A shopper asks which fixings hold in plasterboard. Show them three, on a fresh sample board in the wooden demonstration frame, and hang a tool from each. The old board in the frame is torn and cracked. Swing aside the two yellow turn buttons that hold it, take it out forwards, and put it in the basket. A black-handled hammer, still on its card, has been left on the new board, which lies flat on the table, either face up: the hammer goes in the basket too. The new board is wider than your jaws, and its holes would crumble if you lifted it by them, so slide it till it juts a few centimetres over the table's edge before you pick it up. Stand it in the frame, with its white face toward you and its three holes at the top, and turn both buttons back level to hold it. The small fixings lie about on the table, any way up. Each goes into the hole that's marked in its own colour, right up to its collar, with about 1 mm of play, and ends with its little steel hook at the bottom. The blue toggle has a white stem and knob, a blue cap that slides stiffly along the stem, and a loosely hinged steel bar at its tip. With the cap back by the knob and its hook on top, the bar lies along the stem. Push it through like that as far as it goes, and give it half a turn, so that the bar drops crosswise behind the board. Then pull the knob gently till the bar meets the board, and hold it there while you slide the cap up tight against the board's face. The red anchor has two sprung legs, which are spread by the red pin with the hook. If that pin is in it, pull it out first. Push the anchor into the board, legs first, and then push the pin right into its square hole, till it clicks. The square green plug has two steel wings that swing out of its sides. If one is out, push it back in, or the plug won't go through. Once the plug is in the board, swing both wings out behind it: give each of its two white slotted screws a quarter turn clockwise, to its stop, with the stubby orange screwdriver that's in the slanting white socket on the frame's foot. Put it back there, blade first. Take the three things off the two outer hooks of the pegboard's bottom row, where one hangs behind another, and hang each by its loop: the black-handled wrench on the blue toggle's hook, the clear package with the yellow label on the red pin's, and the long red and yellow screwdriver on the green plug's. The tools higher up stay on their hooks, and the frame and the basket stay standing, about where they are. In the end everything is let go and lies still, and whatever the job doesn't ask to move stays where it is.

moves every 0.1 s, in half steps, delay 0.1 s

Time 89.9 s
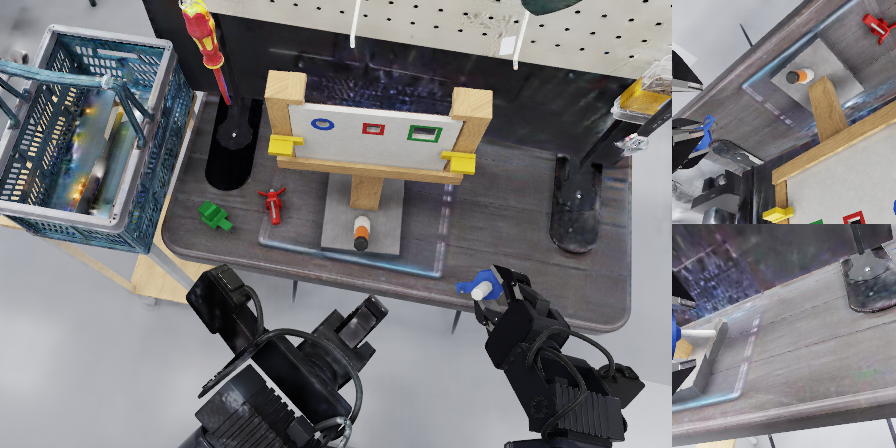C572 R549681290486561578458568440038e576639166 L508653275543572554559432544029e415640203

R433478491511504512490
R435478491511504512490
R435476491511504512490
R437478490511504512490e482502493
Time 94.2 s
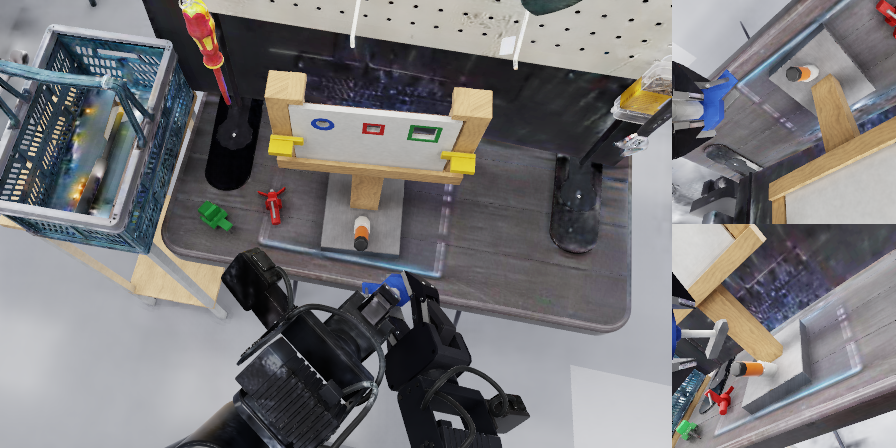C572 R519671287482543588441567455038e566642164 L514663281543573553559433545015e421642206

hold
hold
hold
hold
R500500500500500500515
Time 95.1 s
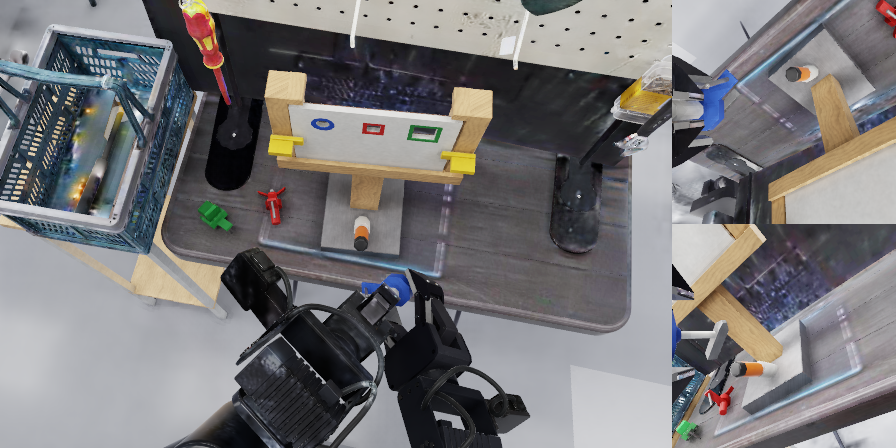C572 R519671287482543588441567455051e566642163 L514663281543573553559433545015e420642206

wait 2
R507488474502498500500
R512474449
R511478443502500498500
R503480465510494488500 L495494505511504512490
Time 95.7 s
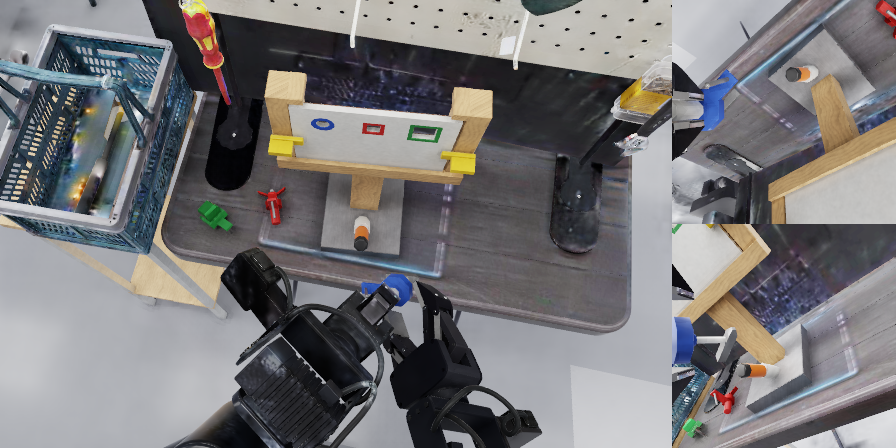C572 R521667281482542589442569456051e569640159 L514663281543573553559433545015e420642206

R496482480520488478500 L490490510521508522490
R495486495523486475500 L492486510526512525490
R490494502521486473500 L492484510526512525490
R491494508523486473500 L494482509524512526490
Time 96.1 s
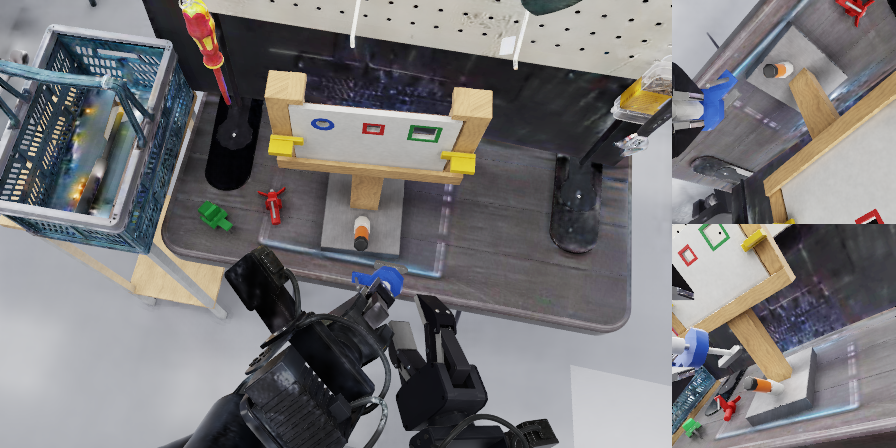C572 R521663278481531593457583464051e576638156 L511662283535571561571437532015e419641209

R489494508523486473500 L494482511526512525490
R494494509523488473500 L494482511526512525490
R492492510523486473500 L492484510526512525490
R492494510523486473500 L492482512526512525490
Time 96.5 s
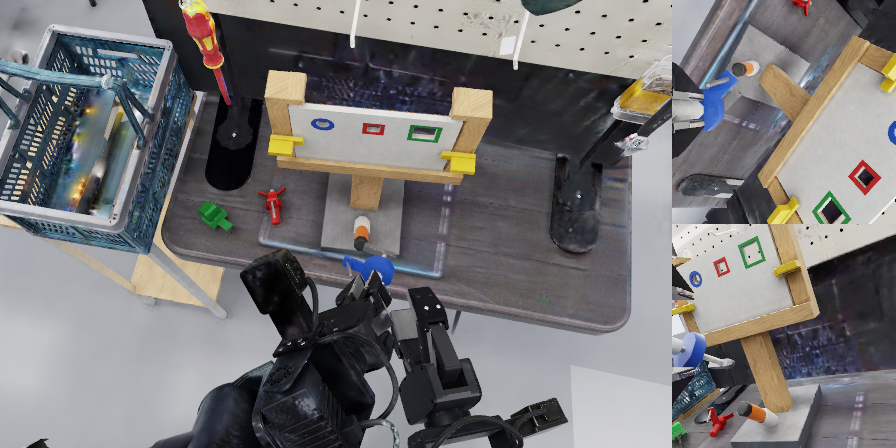C572 R520660280477518596478595477051e581637160 L509659285527565571584449515015e417639214

R494494509523488473500 L492484510526512525490e496496509
R494494509523488473500 L492482512526512525490e497498505
R492494510523486473500 L491486508524510526490
R494494509523486471500 L492484510524510526490
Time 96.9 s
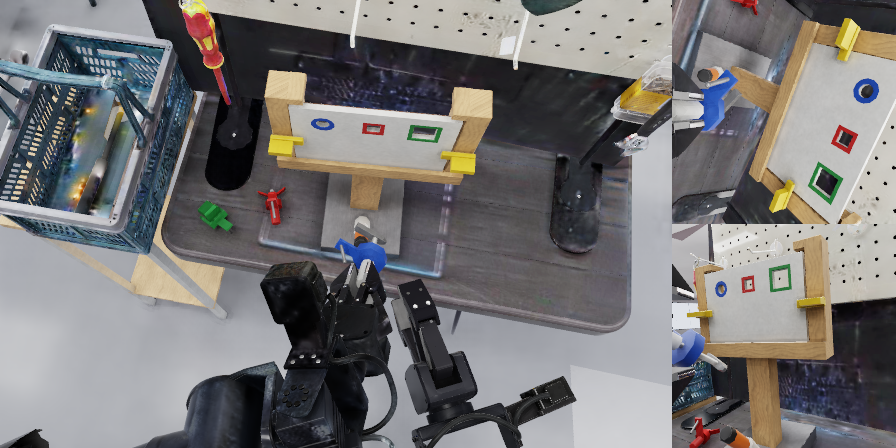C572 R519658282472507596497600492051e584636164 L507656287522557579593463501015e415638216

R494494511523488473500 L492484510526510525490
R494494511523488473500e508498519 L490482512526510525490
R494494509523486473500 L492484510524510528490
R498492513523488473500 L490480512524510528490e495496505
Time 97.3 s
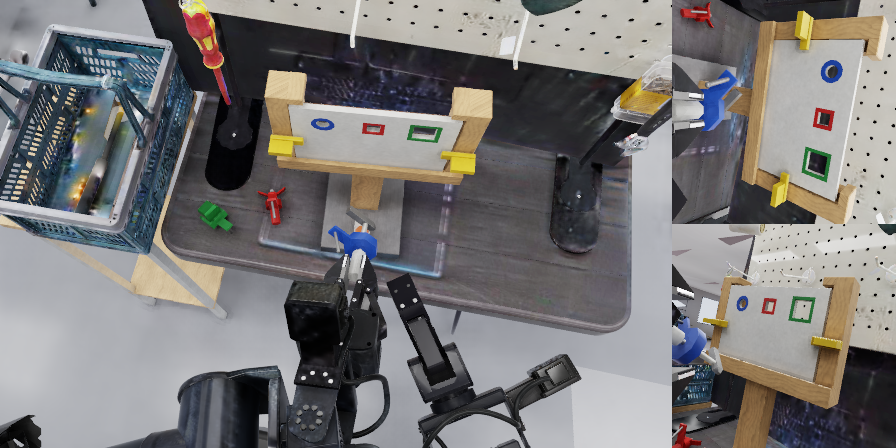C572 R517655285461495592519597513051e588635169 L504654290517544588598485488015e412636220

R498492513525488472500 L490480512524510528490e496498501
R494494511525488472500 L488482511522506528490
R494496511523488471500 L488482511520506529490
R494492511523488473500 L489476515522506528490
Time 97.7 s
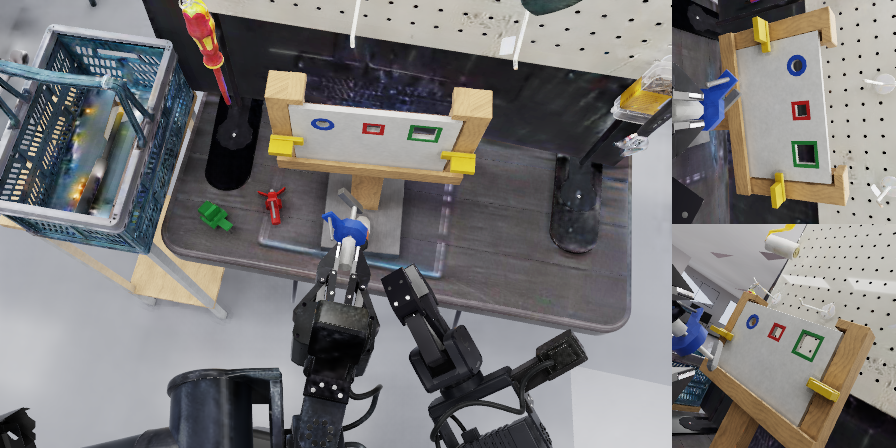C572 R516653287453487587534589531051e590634174 L502651292515534593598507482015e411635221

R496492511523488473500 L487476515522506530490e500496508
R496494511523488473500 L489476515520504531490e503500504
R496492511523488473500 L486478513518502529490
R494494511523488473500 L488476513520502531490
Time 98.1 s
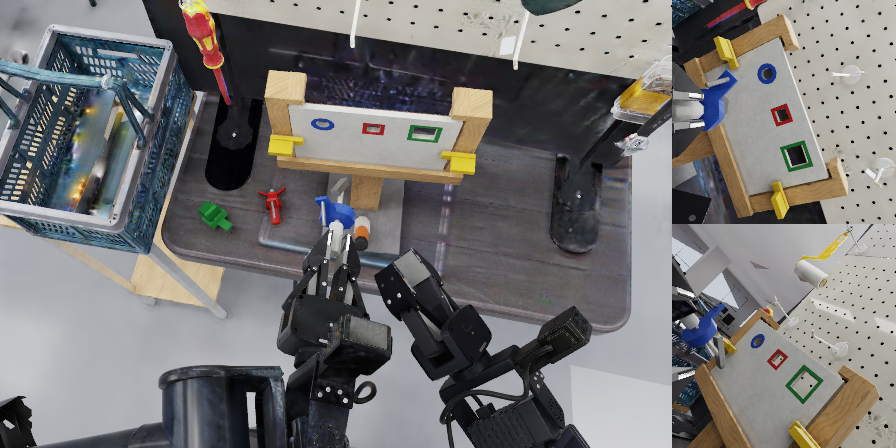C572 R515650289441483579548571552051e593632180 L499647295511521597592535482015e410633224

R494492511525486472500 L487476515523504532490
R497492513523488473500 L489476515520504531490e500496508
R498494513522490475500 L489476515518502529490e500500502
R497498507513492485500 L495486505511502516490
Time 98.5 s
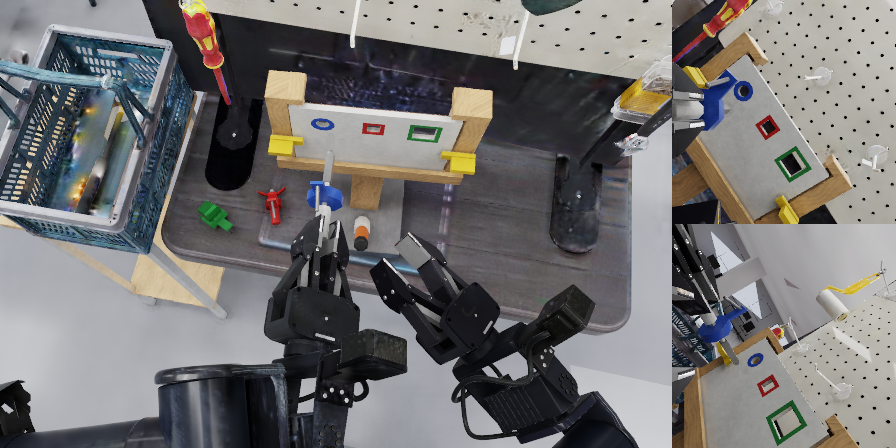C572 R513648291430482570555549568051e595630186 L495643298510509599580558487015e410632228

R499498506511494485500 L497488505511502512490
R497498505513494483500 L493486507511502516490
R499496506513494485500e500498508 L492486510512502518490
R499500504510494488500e497500505 L496488509509502514490e500500500
